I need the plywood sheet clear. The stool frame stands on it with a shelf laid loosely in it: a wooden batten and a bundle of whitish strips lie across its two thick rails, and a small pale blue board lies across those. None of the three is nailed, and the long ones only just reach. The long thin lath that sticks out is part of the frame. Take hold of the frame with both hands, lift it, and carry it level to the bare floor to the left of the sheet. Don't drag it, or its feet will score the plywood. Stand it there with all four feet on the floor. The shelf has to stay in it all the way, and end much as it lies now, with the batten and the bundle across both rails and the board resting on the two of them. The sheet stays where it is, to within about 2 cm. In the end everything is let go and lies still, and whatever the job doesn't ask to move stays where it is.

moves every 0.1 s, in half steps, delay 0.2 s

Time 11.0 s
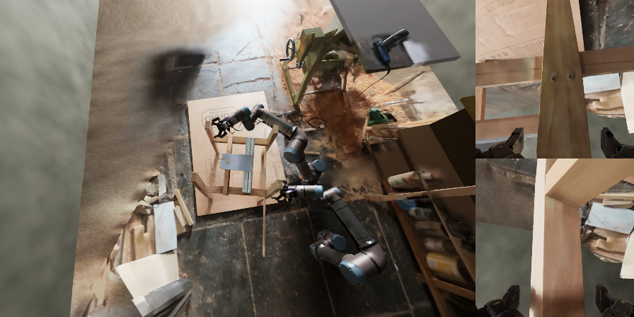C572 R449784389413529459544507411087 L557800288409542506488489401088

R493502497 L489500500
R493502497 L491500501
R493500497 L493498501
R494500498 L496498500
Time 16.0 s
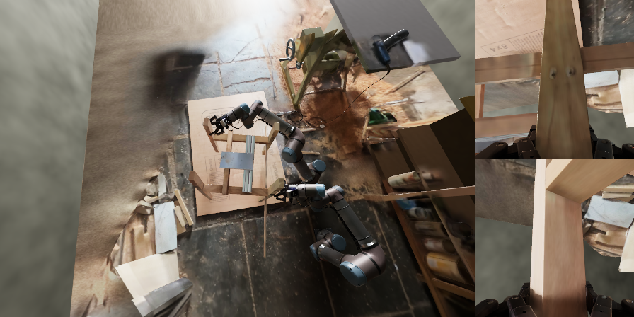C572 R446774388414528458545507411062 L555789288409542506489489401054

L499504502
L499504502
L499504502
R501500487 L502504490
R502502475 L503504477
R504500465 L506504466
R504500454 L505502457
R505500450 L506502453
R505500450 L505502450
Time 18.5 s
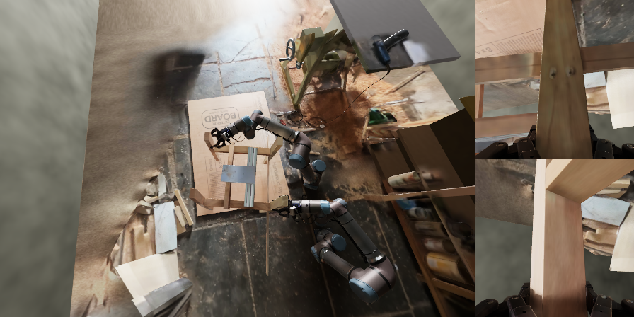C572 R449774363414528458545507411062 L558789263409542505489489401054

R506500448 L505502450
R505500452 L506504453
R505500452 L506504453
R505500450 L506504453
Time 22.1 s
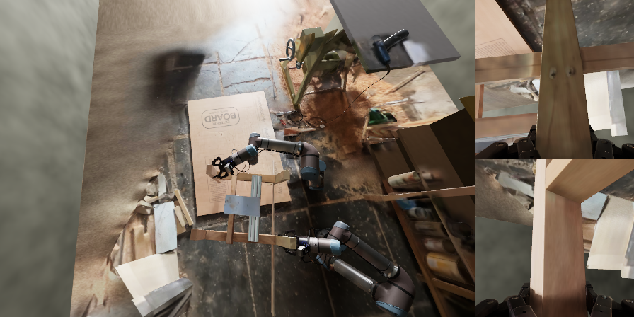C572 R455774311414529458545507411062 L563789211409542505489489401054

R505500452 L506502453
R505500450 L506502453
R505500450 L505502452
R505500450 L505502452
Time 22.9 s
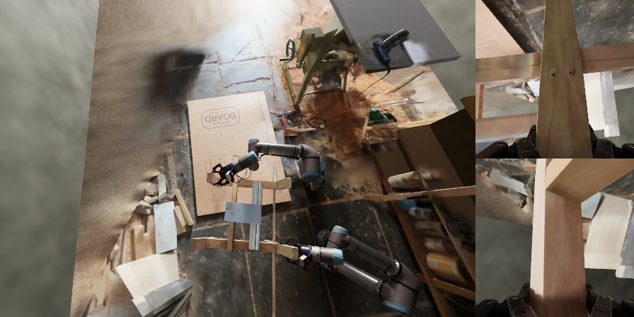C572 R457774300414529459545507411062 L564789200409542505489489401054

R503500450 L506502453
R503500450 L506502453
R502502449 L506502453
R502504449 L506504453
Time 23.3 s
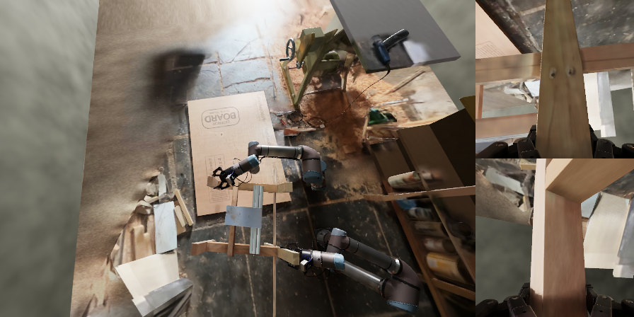C572 R457774294414528459545507411062 L565789194409542505489489401054

R502504449 L505504452
R500504452 L506504455
R500504452 L506504455
R500504452 L506502455
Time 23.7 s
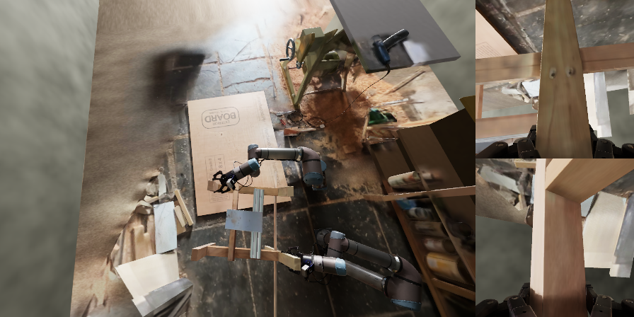C572 R458773288414528458545507411062 L566789188409542505489489401054

R500504452 L504502454
R503504451 L504502454
R503504451 L504500454
R501504451 L505498452
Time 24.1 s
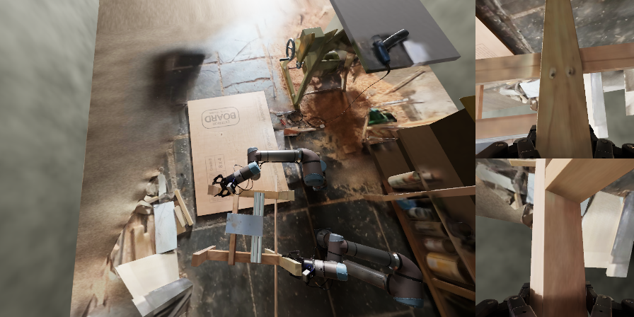C572 R459773282414528458545507411062 L567790182409542505489489401054

R501504451 L505498452
R500504452 L506498455
R502504453 L505498457
R502504453 L506498455
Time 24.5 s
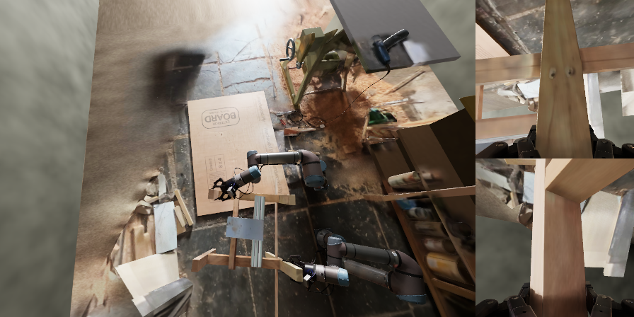C572 R459773276414528458545507411062 L567790176410542505489489401054

R500504452 L504498454
R501504451 L504498454
R501504451 L505498452
R501504451 L505500452
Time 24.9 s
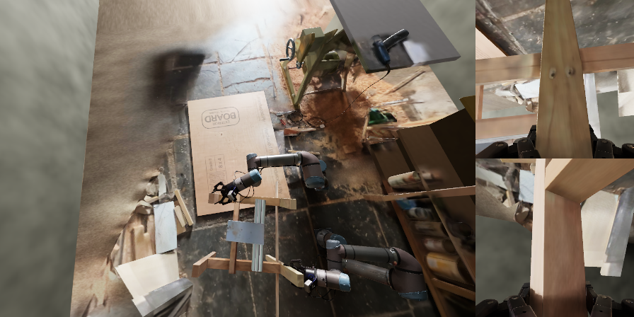C572 R460773271414528458545507411062 L568790171410542505489489401054

R501504451 L505500452
R502506453 L506500455
R502506453 L506500455
R502506453 L504498454
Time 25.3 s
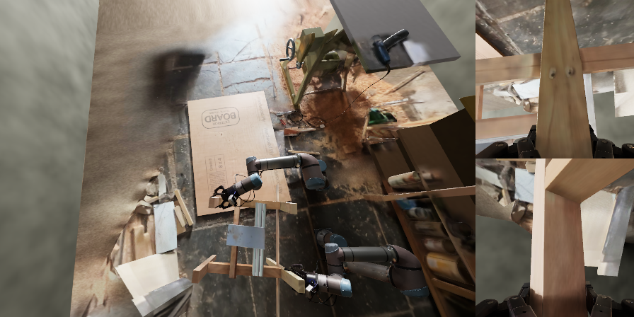C572 R461773265414528458545507411062 L568790165410542505489489401054

R500504452 L504498454
R501504451 L504498454
R501504451 L505498452
R501504451 L505498452
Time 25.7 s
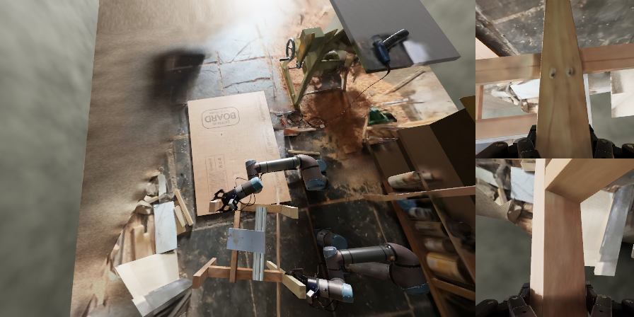C572 R461773259414528458545507411062 L569790159410542505489489401054

R501506451 L505498452
R500506452 L506500455
R500506452 L506500455
R500504452 L506500455
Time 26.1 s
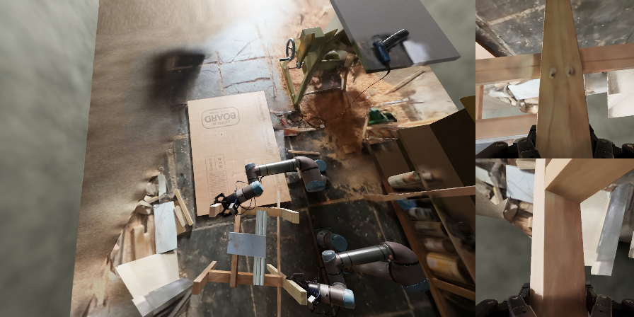C572 R462773253414528458545507411062 L570790153410542505489489401054

R500504452 L504498454
R500504452 L504498454
R502504453 L505498452
R503506451 L505498452
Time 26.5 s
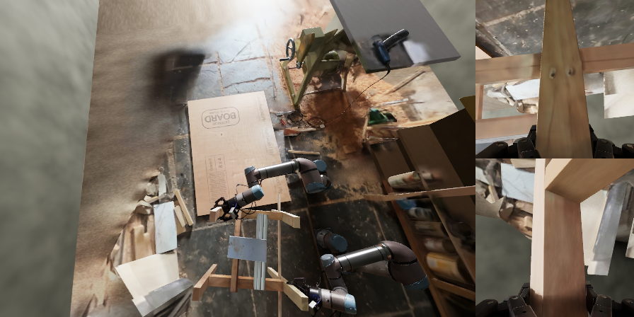C572 R463773248414528458545507411062 L570790148410542505489489401054

R503506451 L505500452
R502506453 L506500455
R500508452 L506502455
R500510452 L506504455
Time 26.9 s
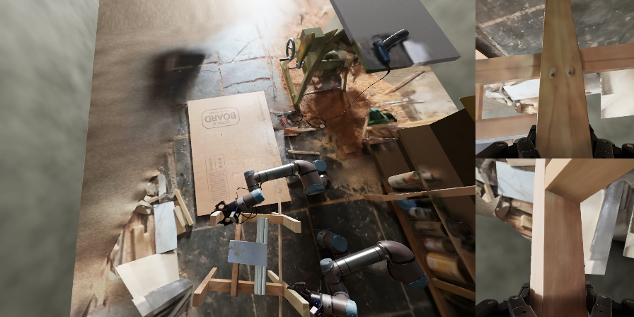C572 R463773242414528458545507411062 L571790142409542505489489401054

R500512452 L506506455
R500514452 L504508454
R500514452 L505508452
R500514452 L505508452
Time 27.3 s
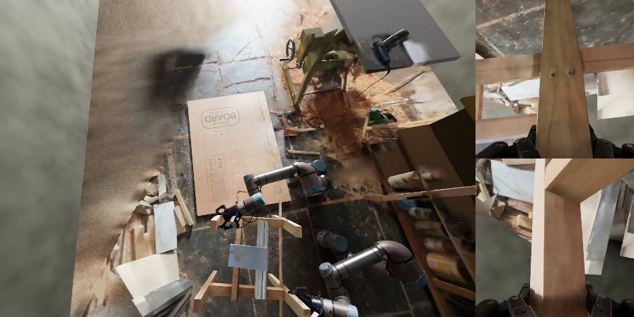C572 R464774236414528458545507411062 L572790136410542505489489401054

R502512460 L503506460
R500518463 L504512465
R500524468 L504518469
R500528470 L503522471
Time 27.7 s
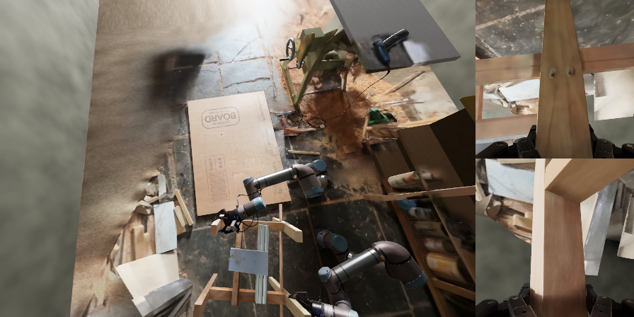C572 R464775231414528458545507411062 L572791131410542505489489401054

R499530471 L502524473
R499526476 L503522477
R499530482 L502524486
R498530488 L502526490
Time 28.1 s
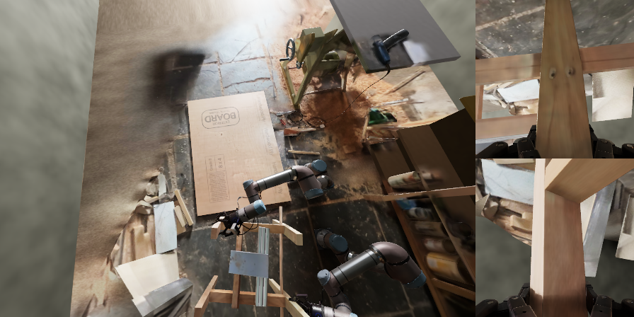C572 R465777227414528458545507411062 L572793127409542505489489401054

R497532492 L502528494
R496534494 L502528496
R495532496 L501526498
R495530496 L500524500
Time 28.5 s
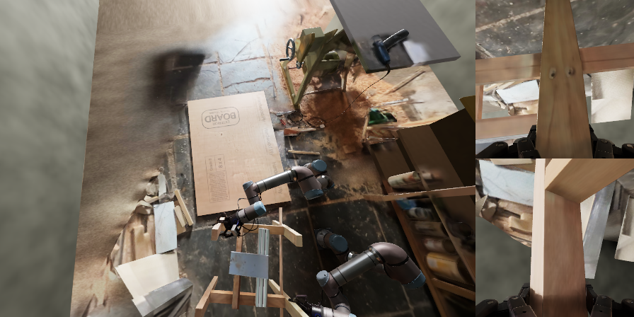C572 R465780225414528458545507411062 L573796125409542505489489401054

R496528498 L500522500
R496526498 L500520500
R496526498 L500520500
R496522498 L500518500
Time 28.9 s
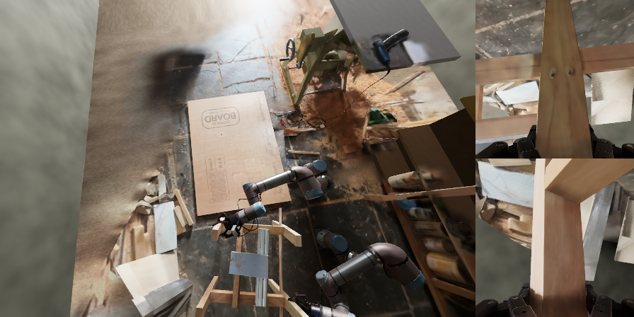C572 R465782225414528458545507411062 L573799125409542505490489401054

R496520498 L500516500
R496520498 L502514501
R496518498 L502514501
R496518498 L502512501
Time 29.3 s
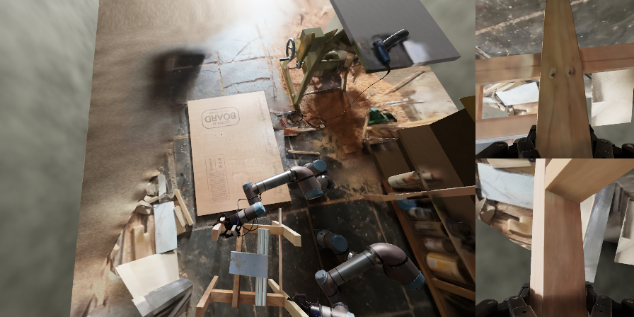C572 R465784225414528458545507411062 L573801125409542505490489401054

R496516498 L500510500
R496516500 L499510502
R496516500 L499510502
R496516500 L501510503
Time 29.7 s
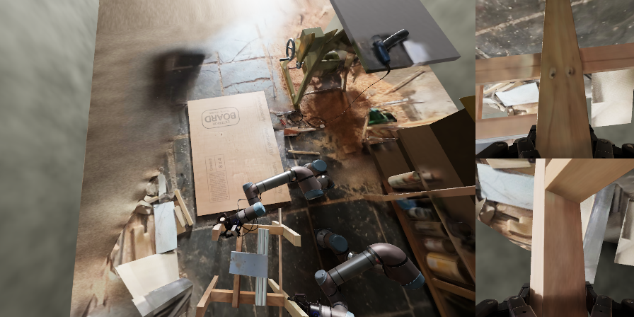C572 R465785224414528458545507411062 L573802125409542505490489401054

R496516500 L501512503
R496516500 L501512503
R496516500 L501512503
R496516500 L499512502
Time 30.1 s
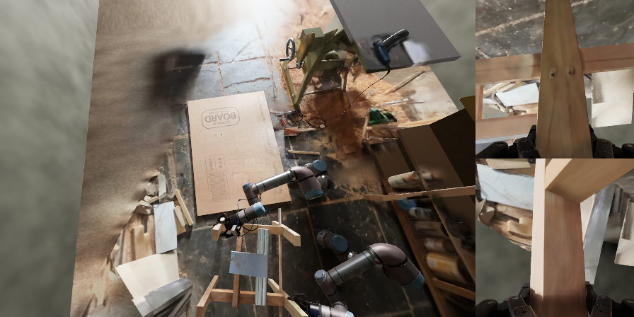C572 R465786224414528458545507411062 L573803125409542505490489401054

R496516500 L499512502
R496516500 L499510502
R496512500 L499508502
R496510500 L499506502
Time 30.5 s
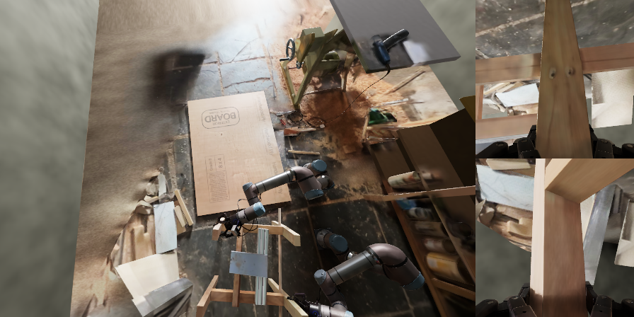C572 R465787224414528458545507411062 L573804125409542505490489401054

R496510500 L501504503
R496508500
R496508500
R496508500
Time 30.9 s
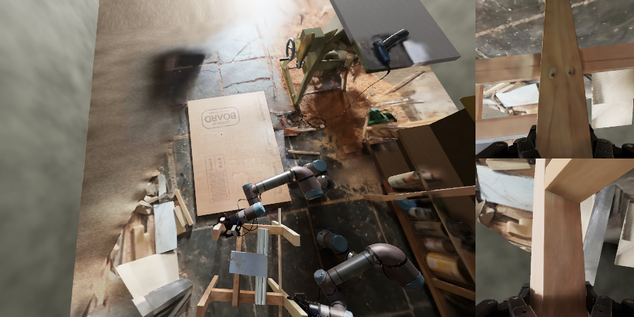C572 R465788224414528458545507411062 L573804125409542505489489401054

R496508500
R496508500
R497508501
R497506501
hold
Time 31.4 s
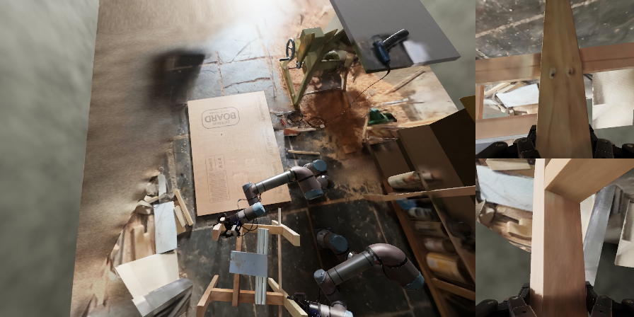C572 R465788224414528458545507411062 L573805125409542506489490401054

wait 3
R500504500 L501502498
R500506500 L501504498
R500506500 L501506498
R500508500 L501508498
R500508500 L499508497
R500506500 L499508497
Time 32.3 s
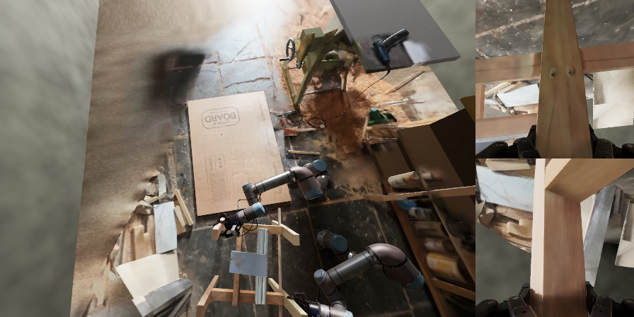C572 R465789224414528458545507411062 L573805125409542506489489401055

R500506500 L499508497
L499508497
L499508497
L499506497
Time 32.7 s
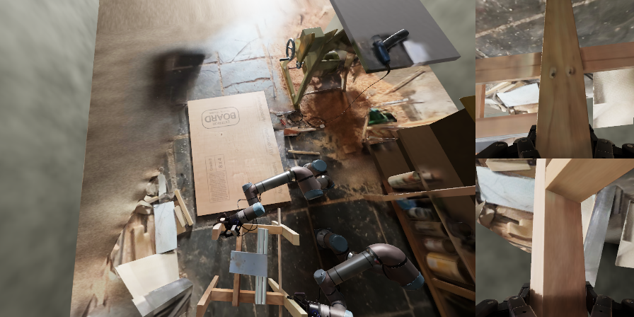C572 R465789225414528458545507411062 L573805125409542506489489401055

L499506497
L501506498
L501506498
L501506498
L501506498
L501506498
L501506498
L501506498
R500502500501500498525 L501506498501500498533
R500502500501500498525 L501506498501500498533
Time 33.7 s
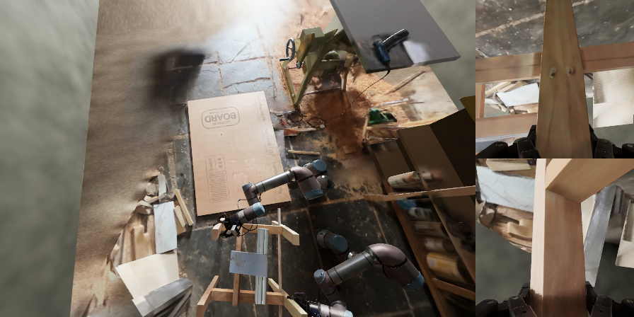C572 R465790225413528458545507411062 L573805125409541506489489401055

R500502500501500498525 L501506498501500498533
R500502500501500498525 L501506498501500498533
R511500505500500500523 L513506499501500498533
R522498509500500500506 L524504499501500498517
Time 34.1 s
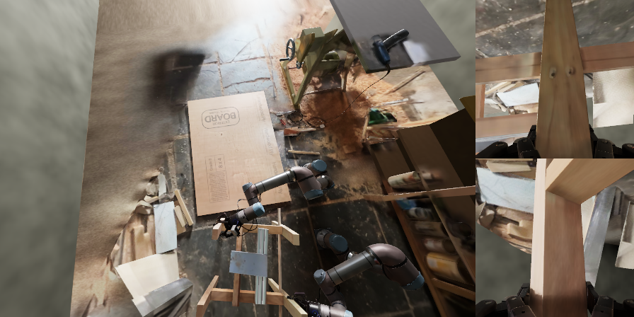C572 R465790225414529459545507411073 L573805125409541506489489401063

R527496513 L530502500
R534492516 L537500500
R534492516 L537500500
R534492516 L537498500
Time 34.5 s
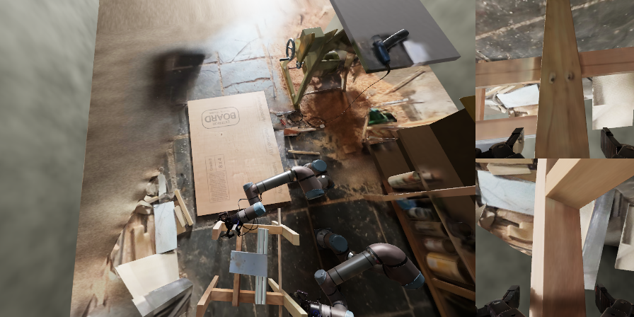C572 R467791225414530459545507411087 L575806124410542506489489401087

R533492514 L535498499
R530492512 L532498500
R528492511 L530500500
R526492511 L528500501
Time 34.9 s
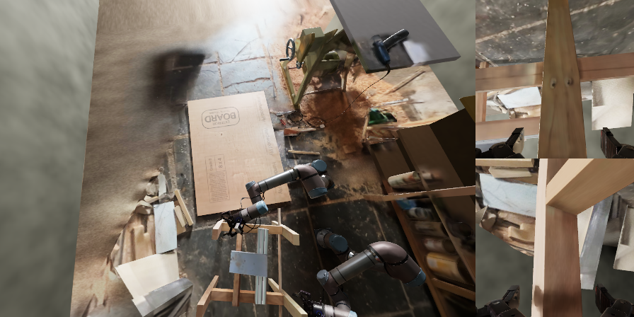C572 R470791227414530459545507411087 L579806124410542506489490401087

R523494512 L526500500
R520494510 L522500500
R518494509 L520498499
R517494507 L517498501
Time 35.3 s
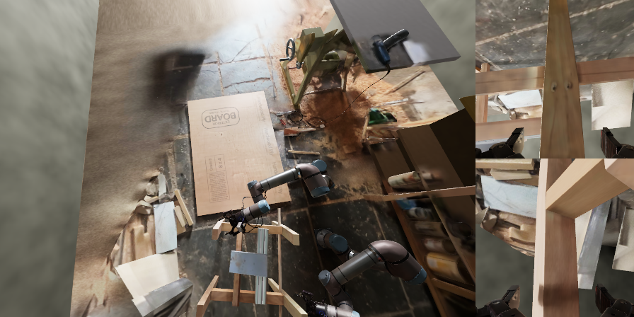C572 R474791229414530459545507411087 L583806124410542506489490401087

R515492506 L517498501
R515492506 L514498502
R513492505 L514500502
R511492505 L513500501
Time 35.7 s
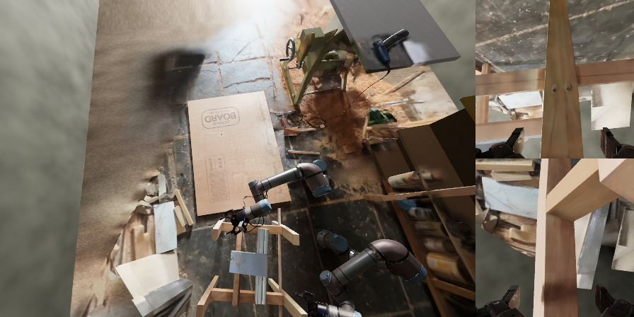C572 R475791230414530459545507411087 L585806124410542506489490401087

R511494505 L512500503
R509494504 L510500502
R509494504 L510498502
R509494504 L508498501
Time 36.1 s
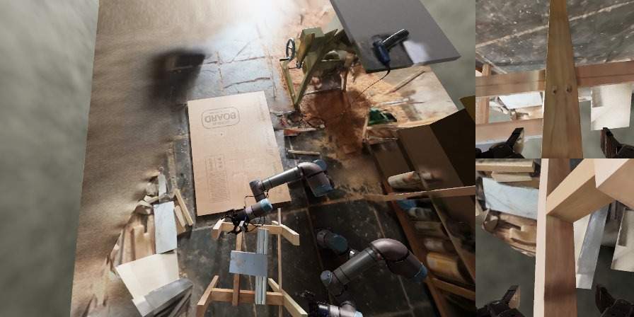C572 R477791230414530459545507411087 L586806124410542506489490401087

R509492504 L508498501
R509492504 L508500501
R509492504 L510500502
R509494504 L510500502
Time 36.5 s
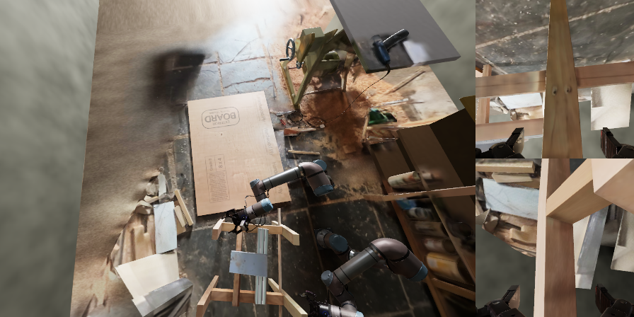C572 R478791231414530459545507411087 L587806124410542506489490401087

R507494503 L510500502
R507494503 L510498502
R506494502 L508498501
R506492502 L506498500
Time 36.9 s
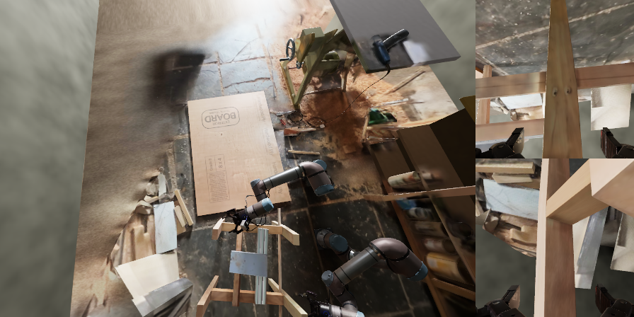C572 R479791231414530459545507411087 L588806124410542506489490401087

R504492502
R502492501
R502494501
R502494501
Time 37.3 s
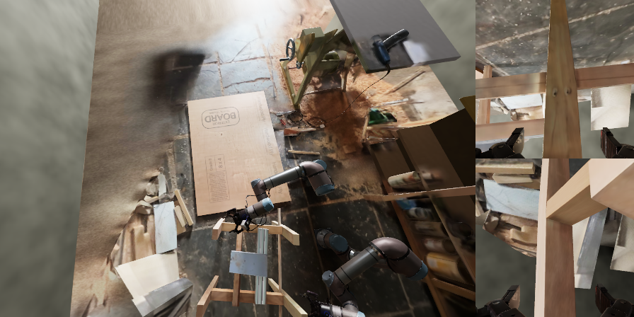C572 R479791231414530459545507411087 L589806124410542506489490401087

R503494499
R503494499
R503492499
R501492498
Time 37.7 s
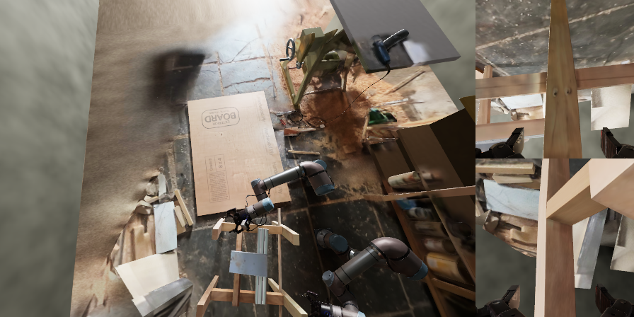C572 R479791232414530459545507411087 L589805124410542506489490401087

R500492500
R500494500
R500494500
R501494498
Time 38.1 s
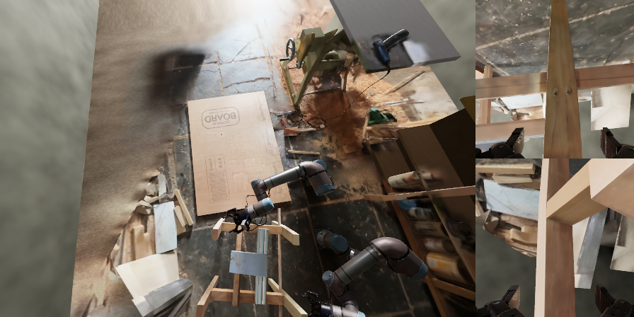C572 R479791232414530459545507411087 L589805124410542506489490401087

R501494498
R501494498
R501494498
R500494500
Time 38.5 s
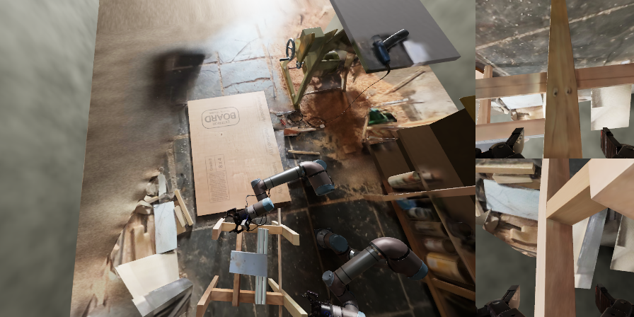C572 R479791232414530459545507411087 L589805124410542506489490401087

R500494500
R500494500
R500494500
R500496500
done
